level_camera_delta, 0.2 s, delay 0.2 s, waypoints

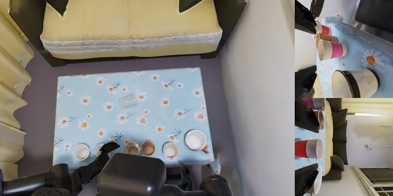R 100 1196 107, -6 -17 98, 100 2 7, 82. L -116 1186 142, 64 64 43, -56 0 83, 82. Camera 1298, -1 94 33, 100 1 0

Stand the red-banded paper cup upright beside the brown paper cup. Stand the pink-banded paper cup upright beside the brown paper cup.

R502499502500499499501 L500498502499500501500
